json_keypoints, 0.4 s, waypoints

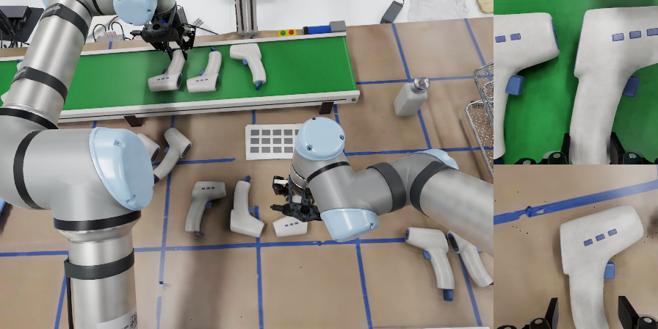R 415 -113 52, -1 0 -100, 19 98 0, 59. L 844 203 110, -4 -1 -100, 3 100 -1, 38. Camera 178 -13 815, 40 4 -91, -3 -100 -5
{"right": {"points": [415.6, -112.9, 172.3, 407.2, -151.3, 52.3, 422.6, -73.8, 52.4]}, "left": {"points": [848.4, 204.6, 229.8, 844.4, 231.8, 109.5, 842.8, 174.1, 110.4]}}

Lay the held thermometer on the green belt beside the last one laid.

{"right": {"points": [415.0, -113.1, 171.8, 406.9, -151.2, 51.8, 422.1, -74.4, 51.9]}, "left": {"points": [849.4, 204.5, 224.0, 844.8, 241.2, 103.7, 842.5, 165.1, 104.7]}}
